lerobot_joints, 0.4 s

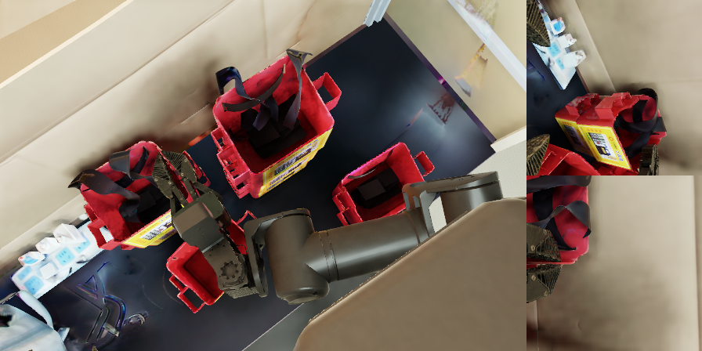R joints -15 -6 73 -90 -27 4 -69, 411 114 245, 95 6 -29, 7 -100 1, 3. L joints 70 26 39 -126 27 3 -36, 226 382 260, 73 -38 -57, -46 -89 0, 95. Camera 179 50 992, 15 -9 -98, -51 -86 0
{"right_j1.pos": -14.5, "right_j2.pos": -5.8, "right_j3.pos": 72.9, "right_j4.pos": -90.4, "right_j5.pos": -26.6, "right_j6.pos": 3.9, "right_j7.pos": -68.6, "right_grip.pos": 3, "left_j1.pos": 69.8, "left_j2.pos": 25.8, "left_j3.pos": 39.1, "left_j4.pos": -125.6, "left_j5.pos": 27.5, "left_j6.pos": 3.2, "left_j7.pos": -36.1, "left_grip.pos": 100}

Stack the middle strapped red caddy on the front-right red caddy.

{"right_j1.pos": -15.5, "right_j2.pos": -7.3, "right_j3.pos": 74.8, "right_j4.pos": -94.6, "right_j5.pos": -28.4, "right_j6.pos": 4.4, "right_j7.pos": -71.4, "right_grip.pos": 0, "left_j1.pos": 69.8, "left_j2.pos": 25.8, "left_j3.pos": 39.1, "left_j4.pos": -125.6, "left_j5.pos": 27.5, "left_j6.pos": 3.2, "left_j7.pos": -36.1, "left_grip.pos": 100}
